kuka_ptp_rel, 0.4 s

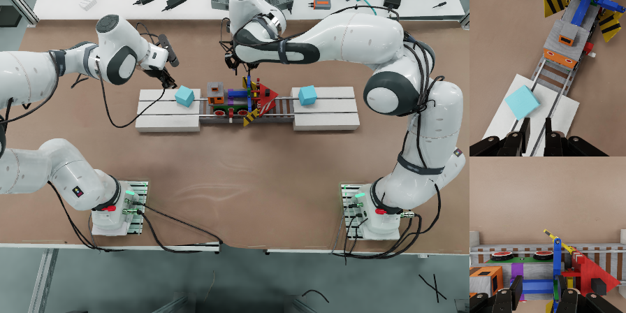R joints 36 32 17 -82 -11 112 54, 467 8 244, 0 0 -100, 0 -100 0, 46. L joints -46 -22 19 -151 -5 143 39, 398 280 264, 14 -28 -95, -90 -43 0, 21. Camera -248 14 1157, 36 2 -93, 1 -100 -2

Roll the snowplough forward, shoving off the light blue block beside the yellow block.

R: PTP_REL {A1 9.78, A2 6.14, A3 -1.45, A4 10.91, A5 -5.73, A6 -2.20, A7 6.17}
R: GRIP(45.9)
L: GRIP(20.7)
